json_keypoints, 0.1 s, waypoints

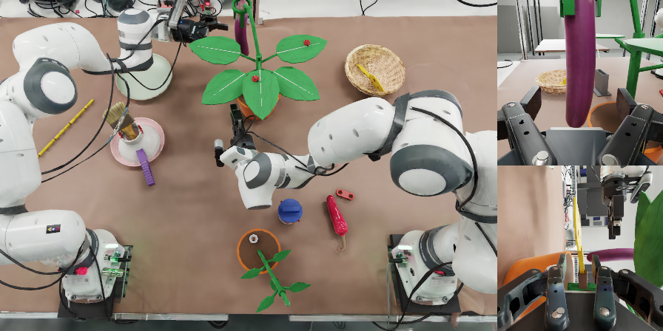R 443 76 156, 97 23 -9, 10 -2 99, 35. L 677 108 238, -17 -99 0, -99 17 0, 75. Camera -84 17 1053, 35 1 -94, 0 -100 -1
{"right": {"points": [326.5, 48.6, 166.8, 440.0, 76.3, 128.3, 445.6, 75.3, 182.8]}, "left": {"points": [697.4, 226.5, 238.2, 630.0, 116.3, 237.9, 724.1, 100.1, 237.6]}}

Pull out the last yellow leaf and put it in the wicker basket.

{"right": {"points": [344.2, 74.2, 154.2, 459.1, 104.5, 122.3, 461.6, 103.3, 176.6]}, "left": {"points": [698.3, 226.8, 239.2, 630.8, 116.9, 237.6, 724.4, 100.4, 237.8]}}
